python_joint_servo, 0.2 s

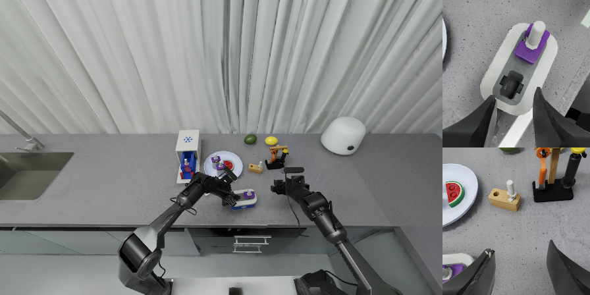R joints 16 64 -59 -9 38 20, 324 -214 187, 76 11 -65, 7 -99 -8, 42. L joints -37 94 -87 -17 57 26, 304 -4 132, 25 -46 -85, -86 -50 2, 31. Camera -64 31 822, 69 0 -73, -2 -100 -2
right.servo_j([0.282, 1.118, -1.033, -0.165, 0.668, 0.356])
right.gripper.move(0.042)
left.servo_j([-0.644, 1.647, -1.525, -0.300, 0.989, 0.456])
left.gripper.move(0.031)

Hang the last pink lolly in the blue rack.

right.servo_j([0.140, 1.187, -1.083, 0.049, 0.579, 0.096])
left.servo_j([-0.724, 1.681, -1.592, -0.119, 0.930, 0.198])
left.gripper.move(0.030)
